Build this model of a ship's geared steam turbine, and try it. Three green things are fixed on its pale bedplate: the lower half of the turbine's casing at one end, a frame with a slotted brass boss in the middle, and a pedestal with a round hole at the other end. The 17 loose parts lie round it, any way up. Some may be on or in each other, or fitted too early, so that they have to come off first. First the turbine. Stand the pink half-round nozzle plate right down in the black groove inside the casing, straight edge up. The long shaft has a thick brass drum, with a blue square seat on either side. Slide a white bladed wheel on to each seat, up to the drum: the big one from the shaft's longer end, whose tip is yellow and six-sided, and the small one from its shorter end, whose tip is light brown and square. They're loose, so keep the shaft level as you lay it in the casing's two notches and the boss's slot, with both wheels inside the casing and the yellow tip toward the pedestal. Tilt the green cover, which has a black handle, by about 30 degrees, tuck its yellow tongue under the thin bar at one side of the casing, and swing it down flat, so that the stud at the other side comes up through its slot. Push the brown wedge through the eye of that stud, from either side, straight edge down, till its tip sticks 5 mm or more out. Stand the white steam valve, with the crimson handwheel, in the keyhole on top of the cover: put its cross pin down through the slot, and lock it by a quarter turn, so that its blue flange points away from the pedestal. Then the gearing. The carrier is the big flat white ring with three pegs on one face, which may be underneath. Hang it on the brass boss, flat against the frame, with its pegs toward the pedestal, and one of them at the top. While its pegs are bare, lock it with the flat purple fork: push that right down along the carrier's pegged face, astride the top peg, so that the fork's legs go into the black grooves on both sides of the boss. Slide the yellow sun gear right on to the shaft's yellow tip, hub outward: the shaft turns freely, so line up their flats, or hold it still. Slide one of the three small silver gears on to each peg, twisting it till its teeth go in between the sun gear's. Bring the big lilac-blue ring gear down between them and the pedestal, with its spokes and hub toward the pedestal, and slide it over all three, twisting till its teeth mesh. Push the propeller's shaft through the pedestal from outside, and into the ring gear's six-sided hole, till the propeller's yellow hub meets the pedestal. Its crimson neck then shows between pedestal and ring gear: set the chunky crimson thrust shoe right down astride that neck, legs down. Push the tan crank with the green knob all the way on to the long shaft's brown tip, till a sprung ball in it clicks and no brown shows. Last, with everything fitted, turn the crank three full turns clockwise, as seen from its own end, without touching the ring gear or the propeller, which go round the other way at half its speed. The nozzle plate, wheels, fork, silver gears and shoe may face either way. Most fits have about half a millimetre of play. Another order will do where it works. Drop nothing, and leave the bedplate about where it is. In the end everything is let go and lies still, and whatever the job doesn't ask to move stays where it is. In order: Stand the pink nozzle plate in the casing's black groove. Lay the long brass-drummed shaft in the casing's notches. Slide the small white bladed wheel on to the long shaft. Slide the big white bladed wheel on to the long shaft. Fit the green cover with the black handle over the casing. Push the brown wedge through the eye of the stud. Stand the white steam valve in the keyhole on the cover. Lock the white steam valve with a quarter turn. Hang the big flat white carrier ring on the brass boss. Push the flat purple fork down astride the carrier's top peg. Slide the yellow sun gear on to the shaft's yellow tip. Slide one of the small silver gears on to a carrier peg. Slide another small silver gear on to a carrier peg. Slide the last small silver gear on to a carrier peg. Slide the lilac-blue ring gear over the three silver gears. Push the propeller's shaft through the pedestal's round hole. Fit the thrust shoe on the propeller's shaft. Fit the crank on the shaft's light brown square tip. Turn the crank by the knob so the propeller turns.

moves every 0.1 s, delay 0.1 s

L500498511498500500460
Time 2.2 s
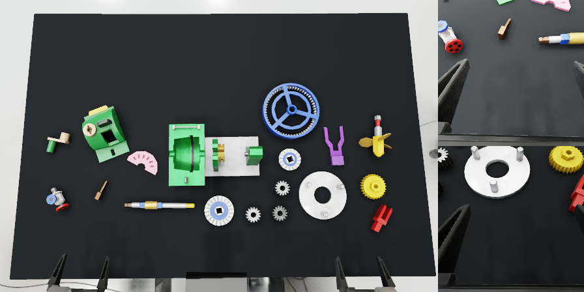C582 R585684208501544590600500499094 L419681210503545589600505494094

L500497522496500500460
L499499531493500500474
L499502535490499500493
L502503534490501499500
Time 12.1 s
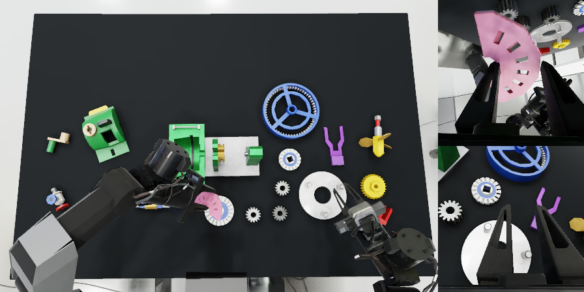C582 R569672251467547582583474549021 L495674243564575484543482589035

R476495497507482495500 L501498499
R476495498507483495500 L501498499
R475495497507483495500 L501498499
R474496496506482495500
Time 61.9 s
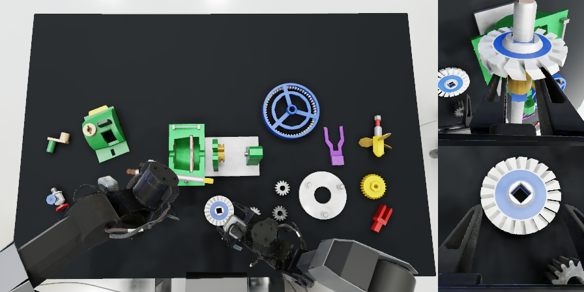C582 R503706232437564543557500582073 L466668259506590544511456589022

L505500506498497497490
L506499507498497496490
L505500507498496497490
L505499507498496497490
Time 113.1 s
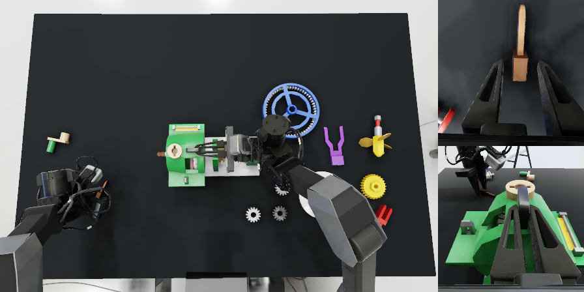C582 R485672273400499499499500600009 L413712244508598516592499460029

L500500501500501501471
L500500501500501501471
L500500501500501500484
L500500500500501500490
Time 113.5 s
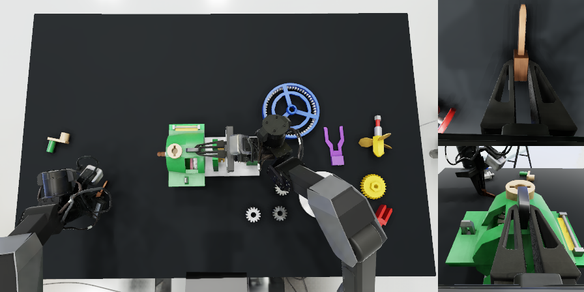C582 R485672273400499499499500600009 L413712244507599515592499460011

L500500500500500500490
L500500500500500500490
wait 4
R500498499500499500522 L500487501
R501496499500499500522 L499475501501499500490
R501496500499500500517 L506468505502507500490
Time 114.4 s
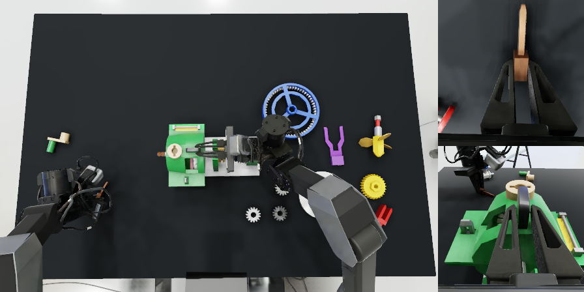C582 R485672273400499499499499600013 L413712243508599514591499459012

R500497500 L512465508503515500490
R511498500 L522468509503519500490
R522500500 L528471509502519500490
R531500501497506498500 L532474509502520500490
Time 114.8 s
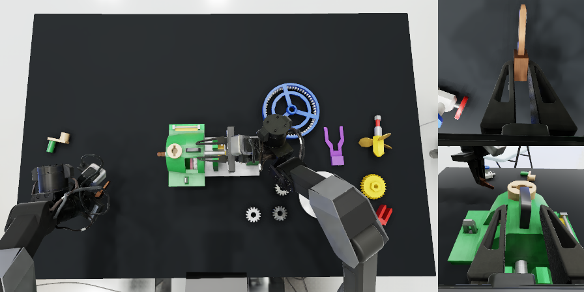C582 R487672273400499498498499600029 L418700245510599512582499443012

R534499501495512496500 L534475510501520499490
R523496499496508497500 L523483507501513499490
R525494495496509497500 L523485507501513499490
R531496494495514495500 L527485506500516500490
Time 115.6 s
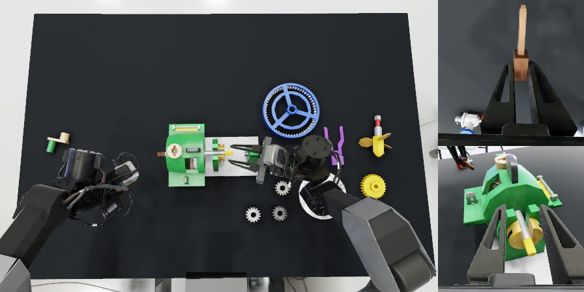C582 R508672270403510524524507597029 L437687249514599508554499416012

R530492492496511497500 L524489506500513499490
R534494491495513496500 L526489506500515500490
R530496491496511496500 L524490507501513499490
R530494491496511496500 L524492506500513500490
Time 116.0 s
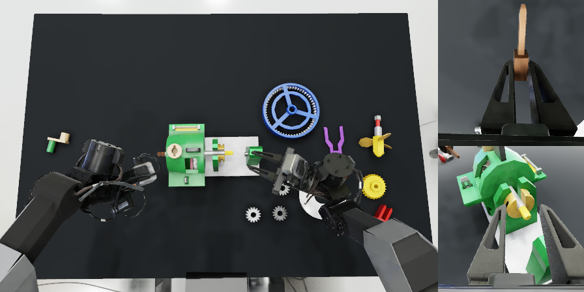C582 R519671267409518538540510591029 L446682252516599505537499407012

R534496490495513496500 L524492505500515501490
R531497490495511496500 L523494505500513499490
R531495490496511496500 L521497505500513499490
R535495489495513496500 L521498505500515500490
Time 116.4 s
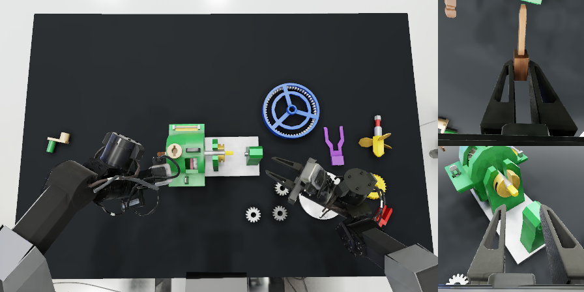C582 R531671264417526549553512584029 L455680253517599502519499402012

R531496490496512497500 L518499505500512500490
R531494490496512496500 L512508503499508500490
R534496489495513496500 L507515502500506500490
R530496490496511497500 L504514501500505500490
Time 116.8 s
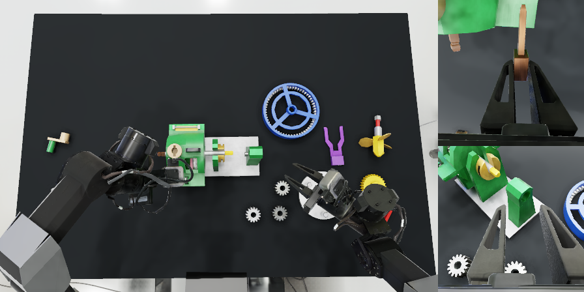C582 R543670261428534560567513574029 L460681255517599499505498400012

R531494490497512496500 L502512499
R534496489495514495500 L501511500
R529496490496512497500 L501509500
R530493491497513497500 L503504499
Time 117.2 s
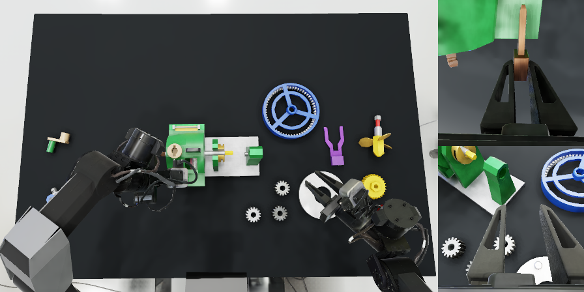C582 R554669257440542568578511561029 L462686255517599499501499400012

R534494490496515495500 L506500499
R528494492497512496500 L506499500
R527492492498512497500 L504499500
R529495491496513496500 L501498501
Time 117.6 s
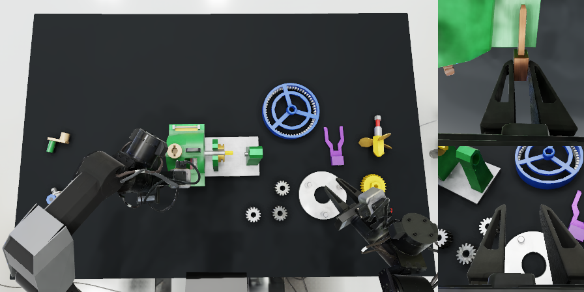C582 R564668254453548574587509549029 L463687255517599498501498400012

R524497492497511497500
R520494494498510497500
R518497494497510497500
R517497495498509497500
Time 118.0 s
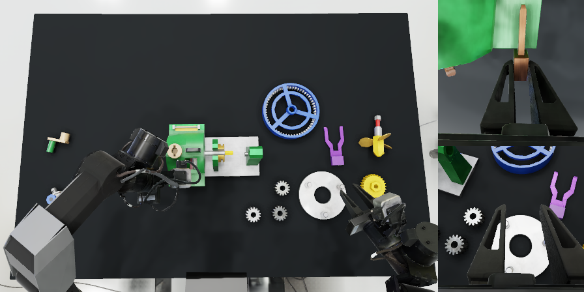C582 R574668251468555577594506535029 L463687255517599498501498400012

R514497496498507498500
R511497497498506499500
R507497499499505500500
R506498499499505499500
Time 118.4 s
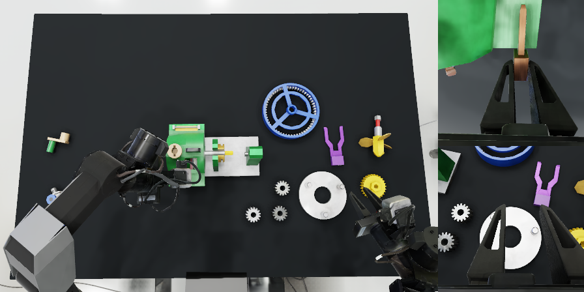C582 R579667249476558578596504527029 L463687255517599498501498400012

R507499498498507498500
R506498497498507499500
R505497497498507499500
R504497497499506499500
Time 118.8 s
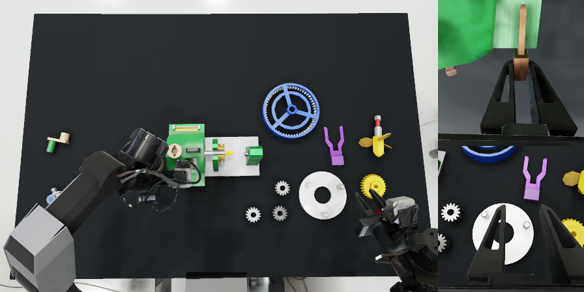C582 R583667248486561578598500518029 L463686255517599498501498400012

R500498499
R498499499
R499499500
hold
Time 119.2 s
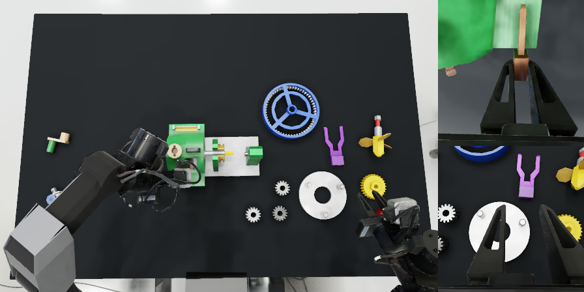C582 R584667248489561578599499514029 L463686255517599498501498400012

hold
hold
L501500500500499501490
hold
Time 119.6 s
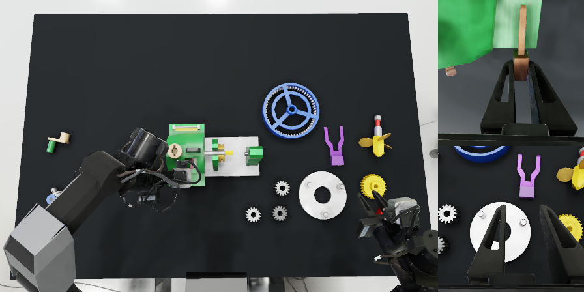C582 R583667248489561578599500514029 L463686255517599498501498400012

L503500500
L503501500
L504501500
L503501500
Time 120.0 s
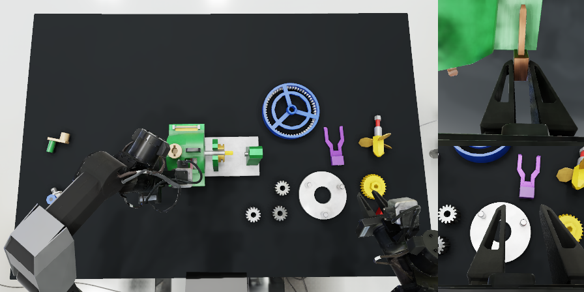C582 R583666248489561578599500514029 L464686255517599499502499400012

L503501500
L503501500
L503502500
L503502500
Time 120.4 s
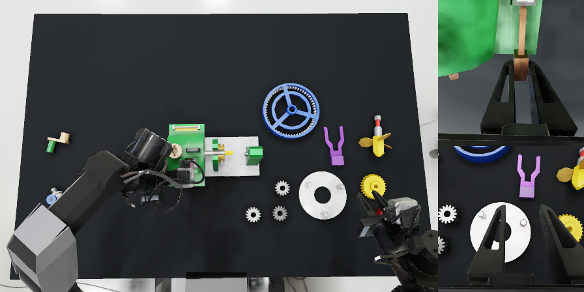C582 R583666248489561578599500514029 L465686255517599499501498400012

L503501500
hold
L503501500
L504501500
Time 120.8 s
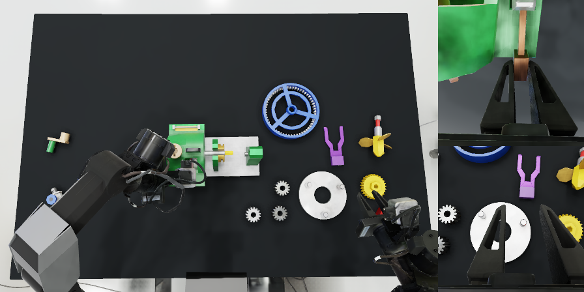C582 R583666248489561578599500514029 L466686255516599499502498400012

L506501500
L506501500
L507501500
L508501500
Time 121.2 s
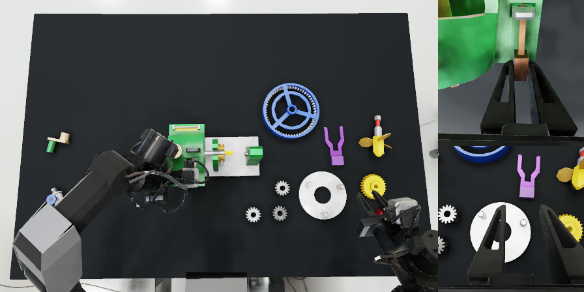C582 R583666248489561578599500514029 L467686255516599499502498400012

L507501500
L507500500
L506500500
L507500500
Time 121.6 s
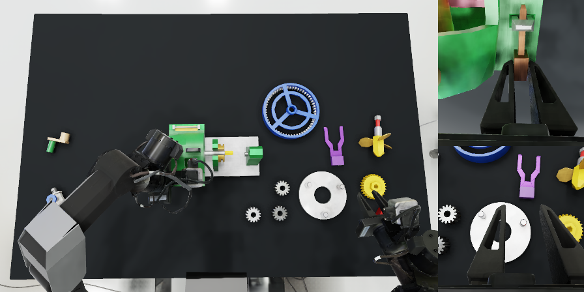C582 R583666248489561578599500514029 L469687255516599499502498400012

L505500500
L504500500
L503500500
L503500500
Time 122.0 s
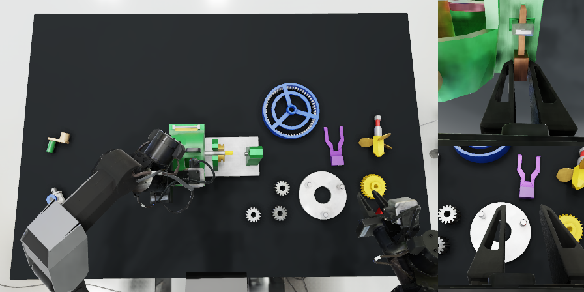C582 R583666248489561578599500514029 L470687255515599498502498400012

L503500500
L503500500
L503500500
L503500500
L502500500
L500500499500500500514
L498499499501500500512
L498499499500500500509
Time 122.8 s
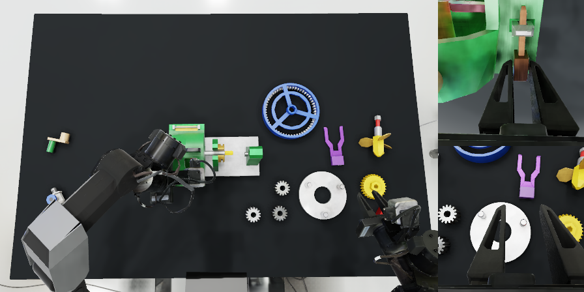C582 R583666248489561578599500514029 L470687255515599499502498400013

L495500499
L494489499
L492480499
L480478499501501507500
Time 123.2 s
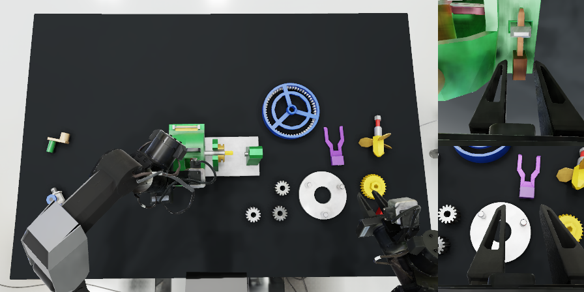C582 R583666248489561578599500514029 L470684255516599499502498400022

L468481498502503512500
L472488498501503511500
L469496497501502509500
L462502495501503511500
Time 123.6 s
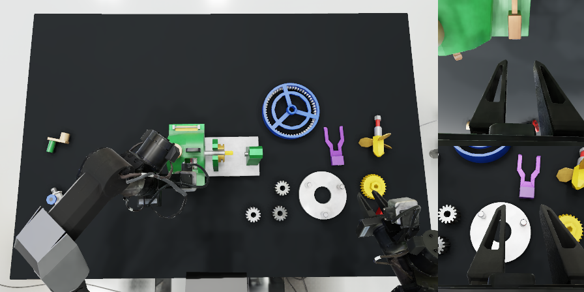C582 R583666248489561578599500514029 L463679254505600499498500400022

L455503492501502512500
L456502493501502511500
L455502492501502511500
L455503492501501511500
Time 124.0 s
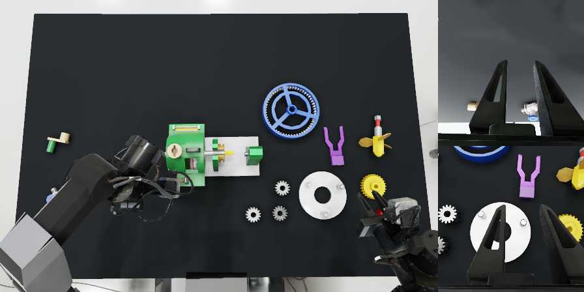C582 R583666248489561578599500514029 L449681252492600501493500400022

L455503492501501511500
L455504492501501511500
L456504491501501511500
L456505490501501511500
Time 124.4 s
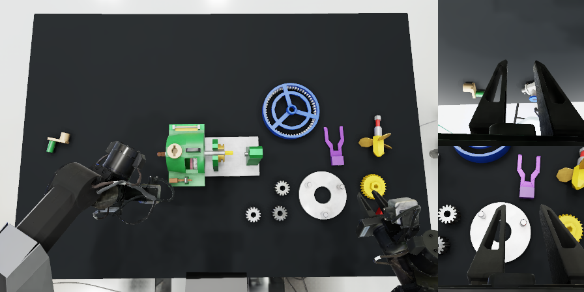C582 R583666248489561578599500514029 L435683249479598503489500401022

L455505490501501511500
L456505490501501511500
L456506490501500511500
L456506490501500511500
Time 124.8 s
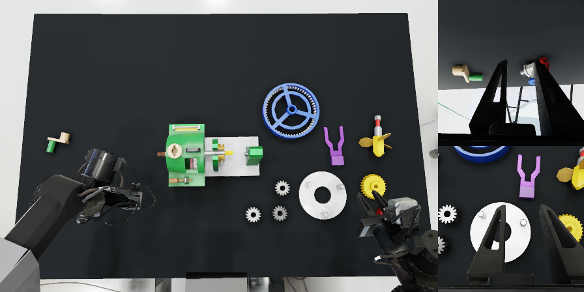C582 R583666248489561578599500514029 L422686247468595505485500401022

L457506489501501510500
L457507489501501511500
L457507489501500512500
L459508489500500511500
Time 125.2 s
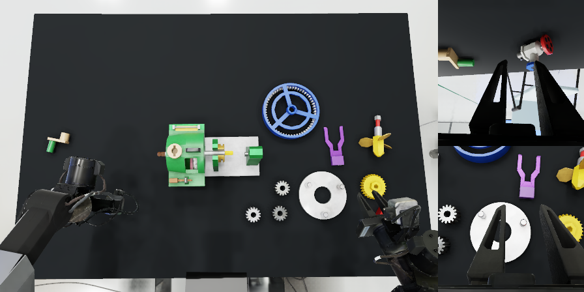C582 R583666248489561578599500514029 L406690245456589509480500402022

L473504490499499507500
L476503491500499507500
L476504493500501507500
L475505491500500508500
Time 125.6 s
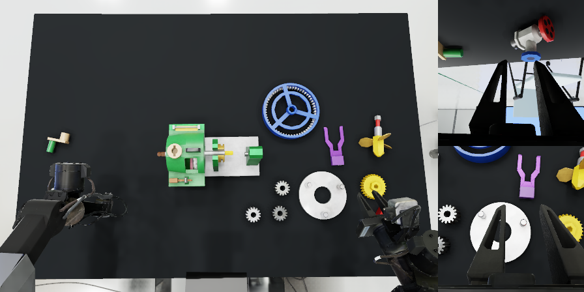C582 R583666248489561578599500514029 L397693244448585511478499402022

L478504491500499507500
L485502493499499505500
L488502493499499504500
L489503495499499504500
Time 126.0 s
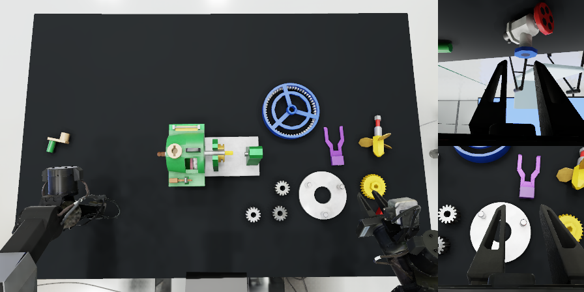C582 R583666248489561578599500514029 L391695243443582512477499403022

L489505494498499504500
L489505495498500503500
L489506494498500503500
L489506493498499503500
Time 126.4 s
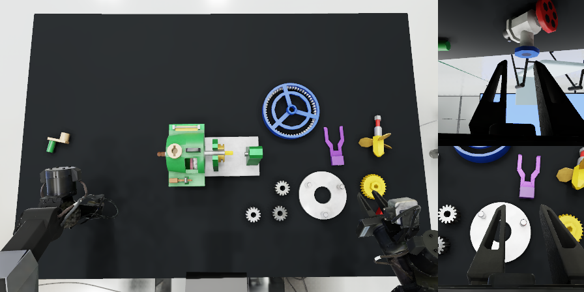C582 R583666248489561578599500514029 L389696244441580514476499403022

L492504494498499503500
L494502494498499502500
L496500494
L496500494
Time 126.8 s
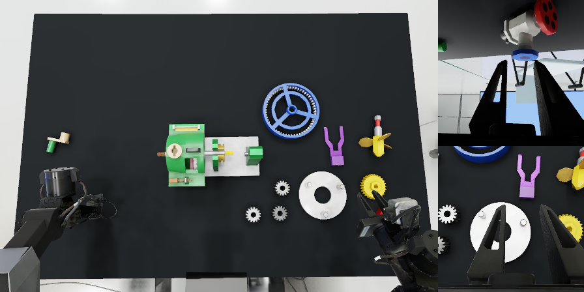C582 R583666248489561578599500514029 L387697243440579514476499403022

L496500495
L496500495
L497500496
L498500497
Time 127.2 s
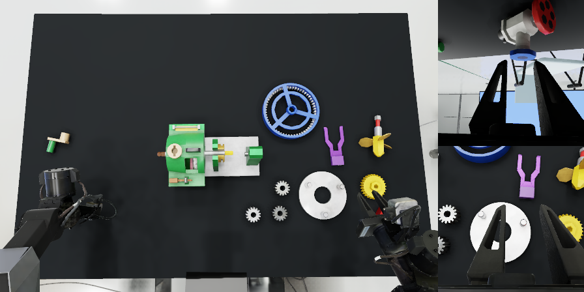C582 R583666248489561578599500514029 L387697243440579513477498403022

L499499498
L499499499
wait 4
L498503500500500500522
L497505501500500500522
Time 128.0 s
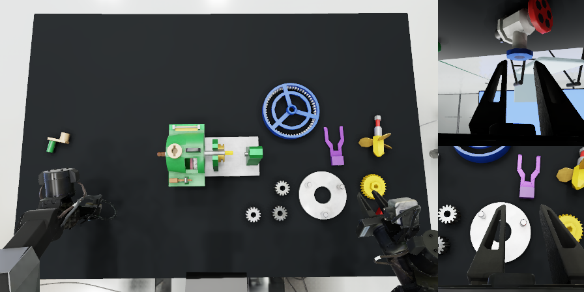C582 R583666248489561578599500514029 L386697242439578512477497403027

L496507502500500499512
L496508502
L496508501
L497508501
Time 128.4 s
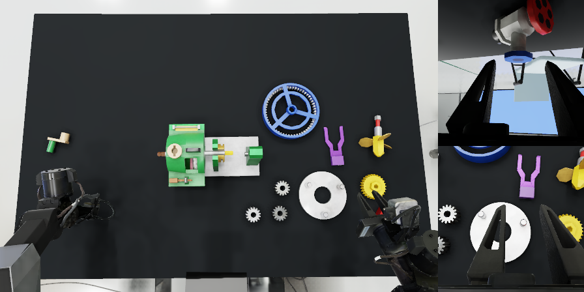C582 R583666248489561578599500514029 L384699242438578512477496403044

L496508502
L496509502
L496509502
L499507501
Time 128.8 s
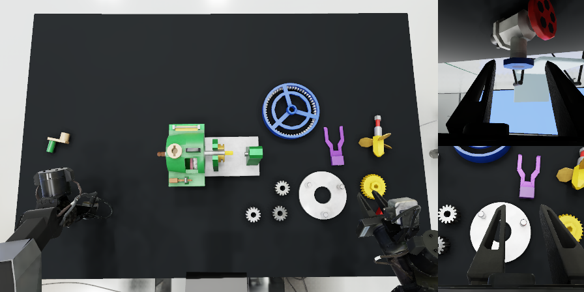C582 R583666248489561578599500514029 L382701242438578512477496403044

L500504501
L501502501
L501502502
L502502502
L502502502
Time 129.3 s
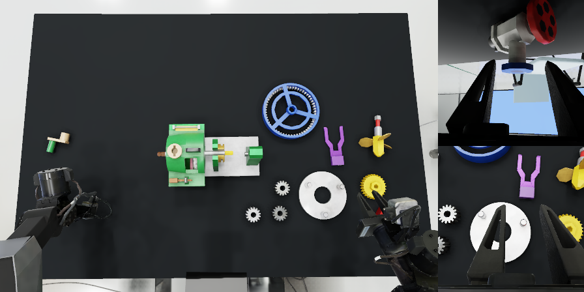C582 R583666248489561578599500514029 L382702242438578511477496403044

L501501501
hold
hold
L500500500500500500460
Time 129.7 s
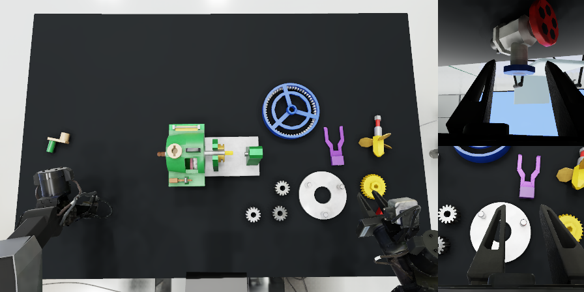C582 R583666248489561578599500514029 L382702243439579512477497403044

L500500500500499500460
L500500500500499500471
L500500500500500500476
L500501500499500500476
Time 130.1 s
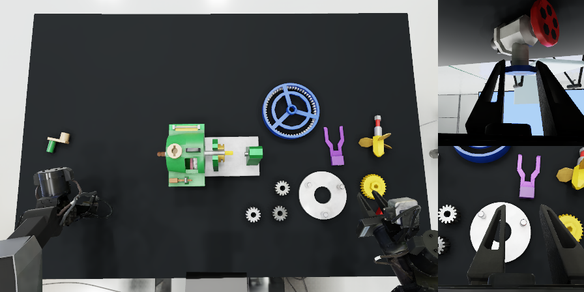C582 R583666248489561578599500514029 L382702243439579512477497403026

L500500500499500500476
hold
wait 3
R497505501494495497500 L500488500500500500490
R495510501488490493500 L500475502501500500490
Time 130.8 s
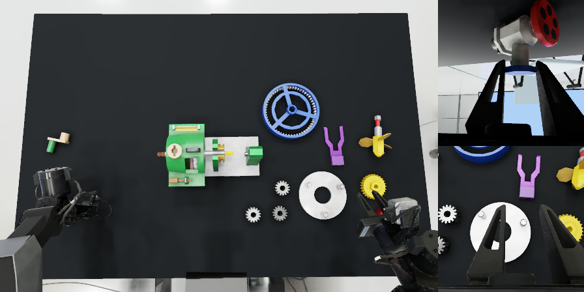C582 R583667248489562577599499515029 L382702242439579510477495403026

R491513504485488492500 L502472505505494496490
R488516505485489492500 L505473507508489491490
R484517506485488492500 L510479506507486488490
R483519505485487493500 L513481507506486488490
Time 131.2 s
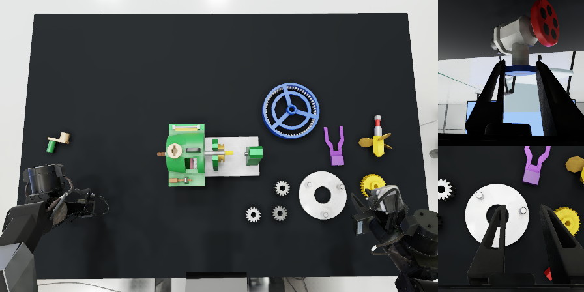C582 R581671248488577563595491529029 L384696242446584506487499401026

R483520506485487493500 L518482509506487488490
R484521505485488492500 L521483509505487488490
R483521506485488492500 L523484509505487487490
R482522505485487492500 L524485510505488487490
